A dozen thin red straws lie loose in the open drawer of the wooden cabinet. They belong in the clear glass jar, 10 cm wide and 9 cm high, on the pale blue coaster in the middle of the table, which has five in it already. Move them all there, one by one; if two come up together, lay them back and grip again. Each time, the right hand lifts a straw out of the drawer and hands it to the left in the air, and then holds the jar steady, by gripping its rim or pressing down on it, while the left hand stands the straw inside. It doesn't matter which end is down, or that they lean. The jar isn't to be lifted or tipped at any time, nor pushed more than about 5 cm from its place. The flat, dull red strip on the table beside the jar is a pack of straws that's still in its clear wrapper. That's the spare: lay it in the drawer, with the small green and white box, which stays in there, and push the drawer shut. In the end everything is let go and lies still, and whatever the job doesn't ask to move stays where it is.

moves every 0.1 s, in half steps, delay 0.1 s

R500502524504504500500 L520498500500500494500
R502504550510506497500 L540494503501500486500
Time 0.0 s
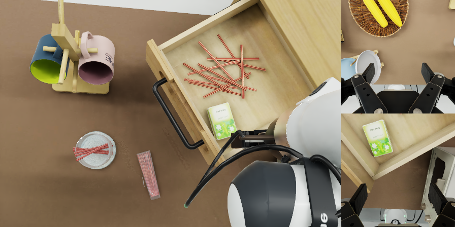C583 R557663251502600497600498501087e554615137 L365666257502600496600497496087e360615143

R502506580516510497500 L564492503500498478500
R504508600520512496500 L577488504502498476500
R504508606520514496500 L579486506502498476500
R507508610520514494460 L579486508502496476500
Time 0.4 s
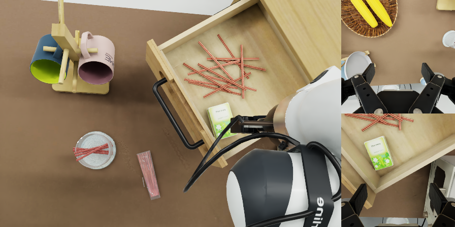C583 R557664260501600503600499497087e554616141 L372665257512599495599488496087e360615143

R507506612520516494460 L579484510502496476500
R507504616522516494460 L581484512504496476500
R507502590518512495460 L561488513503496482500
R507502590518512495469 L561490513503494482500
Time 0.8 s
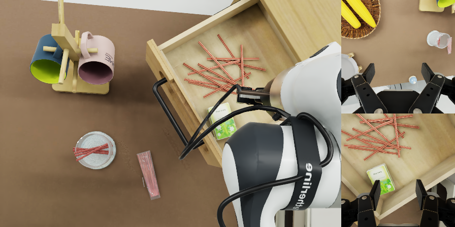C583 R557666274503599512600499491050e555620149 L383664257524597495597476496087e360615143

R508500596518512495476 L565490513502494480500
R508500606522514494489 L575488512502494476500
R509500586518512495500 L559492511503496482500
R509510590518512497500 L561494509503496482489
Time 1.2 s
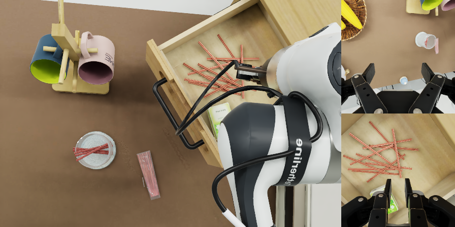C583 R557667286504598520599499486022e555625155 L392662258534594496594466497087e360615143

R509514594520514496500 L567494509502496480489
R510520604522514496500 L577492508502494476490
R510516581516512497500 L559494507501494482500
R508536570514510495500 L561494507500494480494
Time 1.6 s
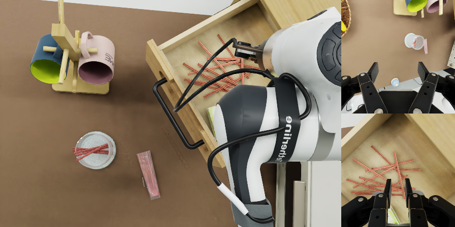C583 R558670297505596527598501480022e555630162 L401661259543590497590457497076e361615143

R509552559512508495500 L567492507502494478493
R508564556510506495500 L575492508502494476494
R507580540508506495500 L585492505502494474493
R508588523506504496500 L591490505502494472493
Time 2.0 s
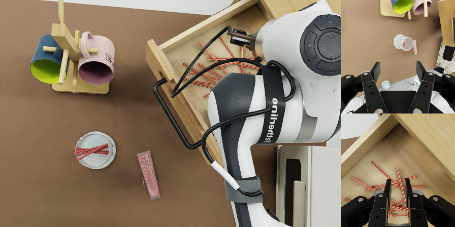C583 R558679306506595532597502478022e555634167 L411659259554584497584446498070e361615143

R507580509504504496500 L581490504500494474493
R508566499502504496500 L585490503500496472494
R508554495502504496500 L589488505500494470494
R509538493504504496500 L575490506502496476494
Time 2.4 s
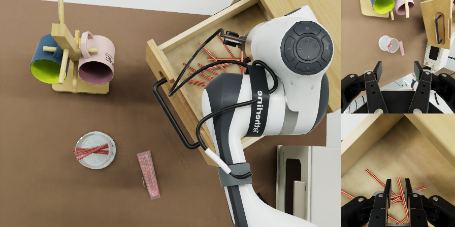C583 R558691308506595532597502477022e555636168 L424657260566575498575434499057e362615143

R509522493504502496500 L581492508502496474493
R509508491504502494500 L585488507502496472493
R509498491502502494500 L575490506502498476494
R507494491502502496500 L571494506504498478494
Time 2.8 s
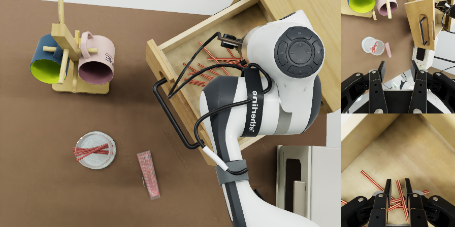C583 R558695309506595532597502477022e555635168 L436655260575566498566425502050e363615144

R507494491 L563494507504498478494
R507494491 L559492507504498480494
R507494491 L551494506505498482500
R503496492 L537496505505500486500
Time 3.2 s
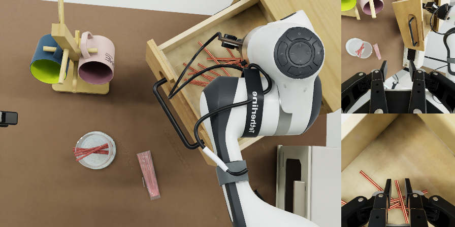C583 R559694308507594533597501477022e555635167 L444654261581559499559419502044e364616144

R502498494 L533496505505500488500
L527496506505498490500
L527496506505498492500
L528498504505498492500
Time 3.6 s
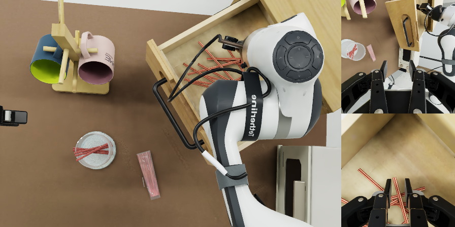C583 R559694307508594533597500476022e554634166 L447654261584555499555417502044e365616145

L528498504503500492500
L528498504503500490500
L523498506503500492500
L517500507506498494500
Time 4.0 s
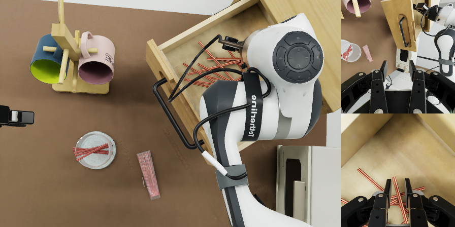C583 R559694307508594533597500476022e554634166 L450653261585552499552415502044e365616145

L512500505506498496500
L508500503
L508498501
L508498501
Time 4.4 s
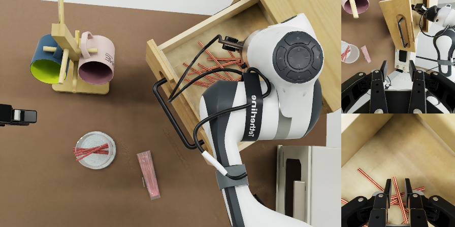C583 R559694307508594533597500476022e554634166 L451653261586551500551414502044e365616146

L506500502
hold
hold
hold
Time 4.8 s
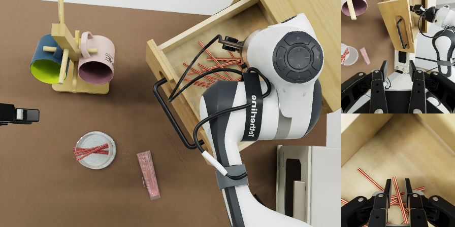C583 R559694307508594533597500476022e554634166 L452653262587550501550413501044e365616145

L498498496
L498498496
L498498496
hold
hold
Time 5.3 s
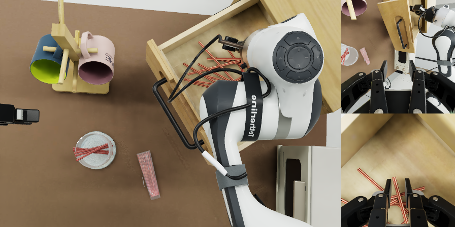C583 R559694307508594533597500476022e554634166 L452653262587550501550413500044e365616145

hold
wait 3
R498508502
R498514502
R498520502
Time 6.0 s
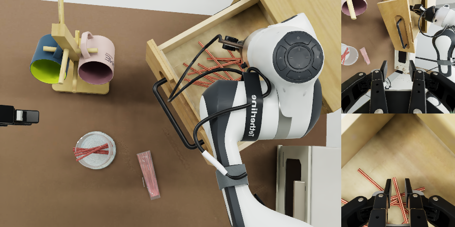C583 R559694307508594533597500476022e554634166 L452653261587550501550413500044e365616145

R498522502
R498522500
R498522498
R500516496500502500477
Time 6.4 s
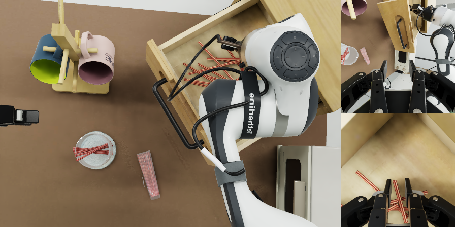C583 R559697308508594533597500477022e555635167 L452653261587550501550413500044e365616145

R500510494500502500477
R499506492500502498478
R499504492502500498494
R499504492
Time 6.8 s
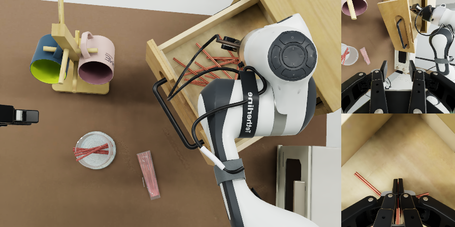C583 R559698309508594533597500476003e554635168 L452653261587550501550413500044e365616145

R501504490
R503500488
R503500486
R501500488
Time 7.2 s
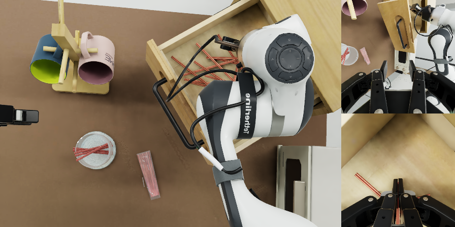C583 R559698309508594534597500476003e554635167 L452653261587550501550413500044e365616145

R501500490
R502500494
R500470496
R500440496
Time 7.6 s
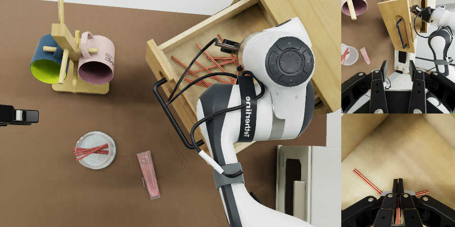C583 R559698307508594533597500476003e554633165 L452653261587550501550413500044e365616145

R500442498
R499424490496508506497
R499416484493516511497
R497420484491518513497
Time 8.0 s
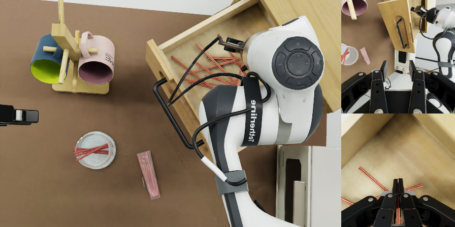C583 R559690306509594534597500474003e554632164 L452653261587550501550413500044e365616145

R488414479491524519497
R480414476492528523497
R478422476492528523497
R459430469490528523497
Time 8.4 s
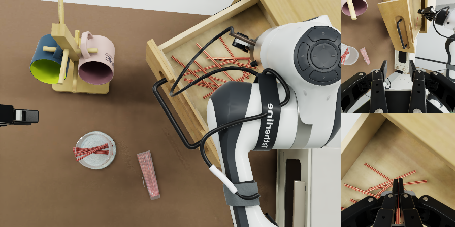C583 R559678302507595530592505462003e554630163 L452653261587550501550413500044e365616145

R441440465490530523497
R435450465490528521497
R423462462490528521497
R414470459488530521497
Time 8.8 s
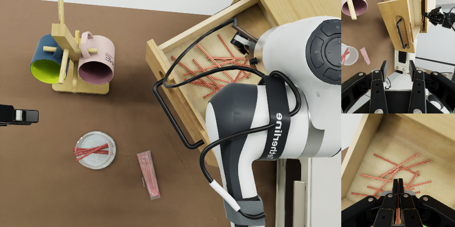C583 R552670296503597526583512446003e553629161 L452653261587550501550413500044e365616145

R419478460488528521497
R414484459488530521497
R412488457488530521497
R416492458487528519497
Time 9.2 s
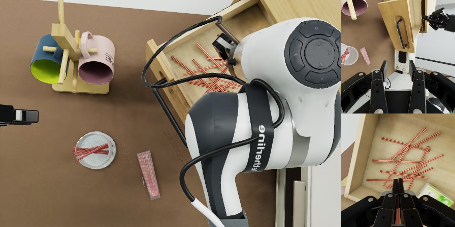C583 R540667290499598522572516432003e550628160 L452653261587550501550413500044e365616145

R414494455485528519497
R410496451485530519497
R416496453485528519497
R414496449485530519497
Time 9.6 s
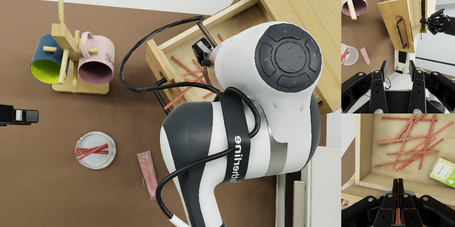C583 R528667285496598518559517421003e547627158 L452653261587550501550413500044e365616145

R410498447483530519497
R416498449483528517497
R412500447483528517497
R407502445481530518497
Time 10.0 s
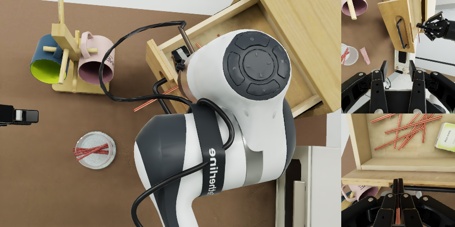C583 R518668280493599514545516412003e545625156 L452653261587550501550413500044e365616145

R414502449483528517497
R412504447481530518497
R408508447481530518497
R414508449481528516497
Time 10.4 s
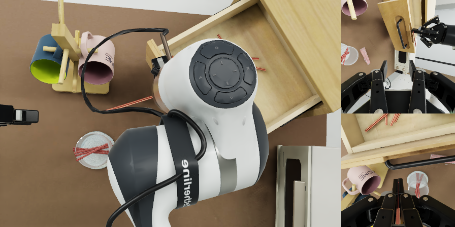C583 R505670274488599509527512404003e542624154 L452653261587550501550413500044e365616145

R412510449481528516497 L512506501
R416510451483526515497 L522512500
R420508454483524515497 L528516502
R439502467487516513497 L526516504
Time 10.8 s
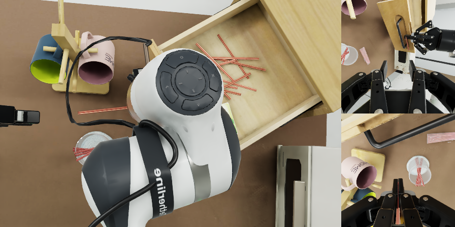C583 R495673267485599504511506401003e540624152 L453654261587550500550413500044e365616145

R448500474491514513497 L531520508
R452500478491512511497 L535522509
R452500480493512511497 L537522509
R452498482493510511497 L537522509
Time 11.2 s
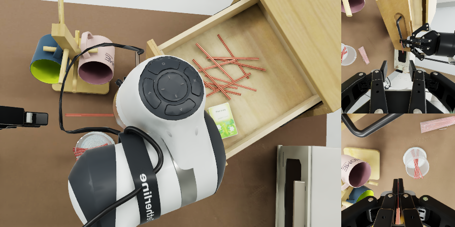C583 R491674264484599501504502400003e540623151 L456656260587550499550413501044e366616146

R459496487495504510497 L533520509
R467492493497502510497 L529518510
R474490498499500510497 L527518510
R476488500499498510497 L527516510
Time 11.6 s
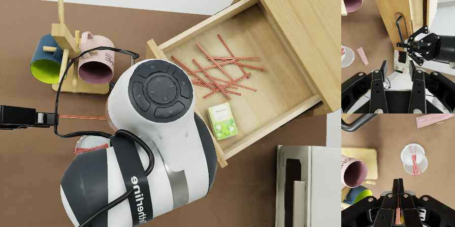C583 R488675263484599500500500400003e539623151 L460658261587550499550413501044e367617147

R476488500499498510497 L525516508
R478488500499498510497 L521512508
R482490501501498508497 L517510509
R488492503500498506497 L513508509
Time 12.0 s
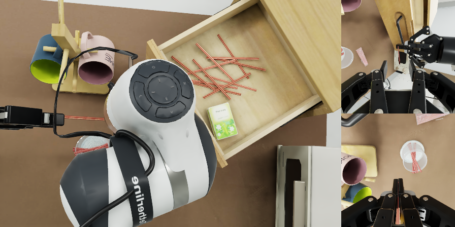C583 R486675262481598500500500400003e539623151 L461659261587550499550413501044e367617148

R494494502 L511506509
R498496504 L511506509
R500498504 L510506505
L506504504
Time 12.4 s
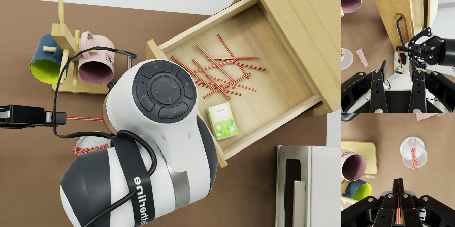C583 R485674262479598500500500400003e539623151 L463660261587550500550413501044e368617148

L502502502
hold
hold
hold
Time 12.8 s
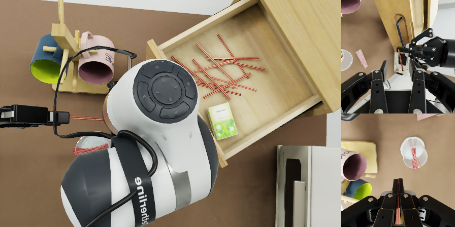C583 R485674262479598500500500400003e539623151 L463660262587550501550413501044e368617148

hold
hold
hold
hold
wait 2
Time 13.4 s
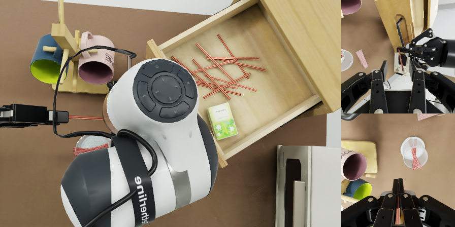C583 R485674263479598500501500400003e539623151 L463660262587550501550413501044e368617148

hold
hold
hold
hold
L498490500499502508477
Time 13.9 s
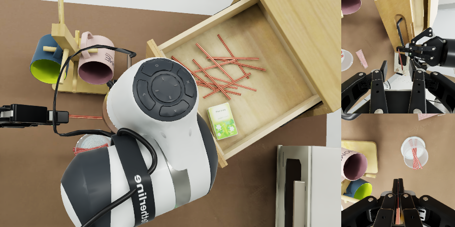C583 R485674263479598500501500400003e539623152 L463660262587550501550413501044e368617148

L496480504497504516477
L494484502497504516460
L496490502497502512471
L496502502497502508478
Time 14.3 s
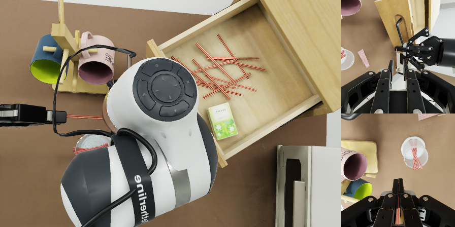C583 R485674263479598500501500400003e539623152 L463657262584554501554416500015e368617148

L496510502494502506491
R502502496 L498508502496502504500
L498508502496502504500
L498506502
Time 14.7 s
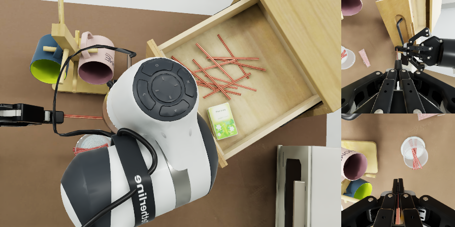C583 R485674263479598500501500400003e539623152 L463657262584555501555416500002e368617148

L498506502
L498504502
L498504502
L498504502
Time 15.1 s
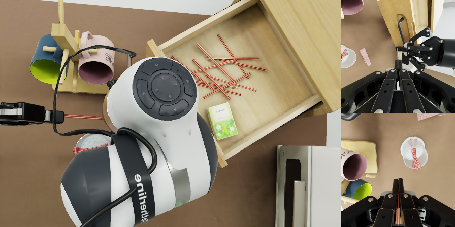C583 R485674263479598499501500400003e539623152 L463657262583556499556417501002e368618149

R502498498500500500520
R502498498500500500520
R502498498500500500520
R500498500500500500508
